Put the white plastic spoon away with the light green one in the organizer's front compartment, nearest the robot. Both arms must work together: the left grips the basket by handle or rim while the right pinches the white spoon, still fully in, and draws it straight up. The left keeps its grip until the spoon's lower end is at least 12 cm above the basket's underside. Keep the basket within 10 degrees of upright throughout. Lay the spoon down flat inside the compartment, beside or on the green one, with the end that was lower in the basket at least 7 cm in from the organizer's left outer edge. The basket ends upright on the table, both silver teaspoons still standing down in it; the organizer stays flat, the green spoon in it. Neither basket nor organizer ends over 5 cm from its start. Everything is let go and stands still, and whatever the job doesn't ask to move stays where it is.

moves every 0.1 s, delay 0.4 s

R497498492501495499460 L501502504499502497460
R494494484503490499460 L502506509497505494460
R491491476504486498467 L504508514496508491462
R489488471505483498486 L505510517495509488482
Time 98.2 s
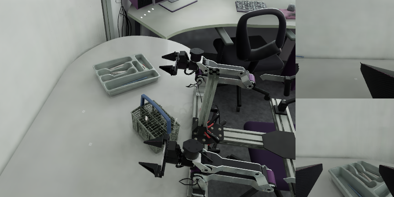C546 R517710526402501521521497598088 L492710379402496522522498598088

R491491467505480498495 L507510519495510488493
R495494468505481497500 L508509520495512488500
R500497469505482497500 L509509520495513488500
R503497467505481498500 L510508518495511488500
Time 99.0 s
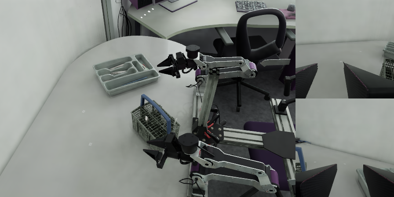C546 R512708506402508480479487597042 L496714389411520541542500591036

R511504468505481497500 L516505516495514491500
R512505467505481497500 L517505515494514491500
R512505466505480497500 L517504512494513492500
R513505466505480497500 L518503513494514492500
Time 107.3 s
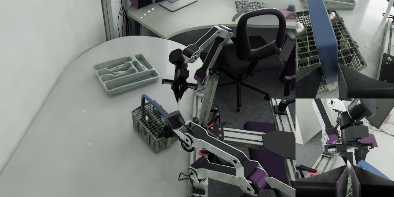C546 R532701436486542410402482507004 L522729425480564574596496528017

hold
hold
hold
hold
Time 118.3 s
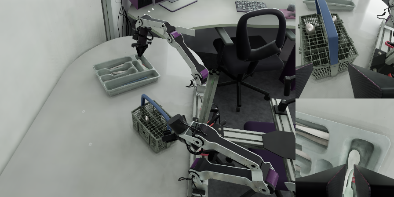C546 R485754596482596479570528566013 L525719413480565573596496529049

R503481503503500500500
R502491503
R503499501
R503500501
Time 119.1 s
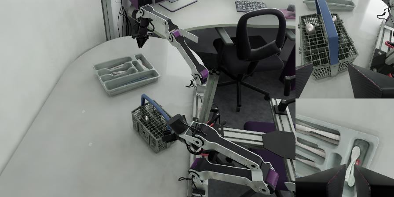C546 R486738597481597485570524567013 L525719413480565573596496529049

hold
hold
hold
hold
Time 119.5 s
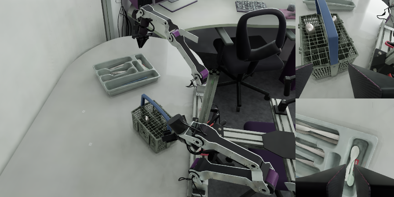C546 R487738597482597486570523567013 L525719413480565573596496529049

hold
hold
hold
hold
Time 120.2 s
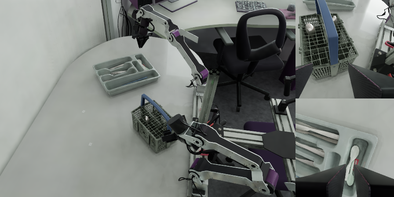C546 R487738597482597486570523567013 L525719413480565573596496529049

done
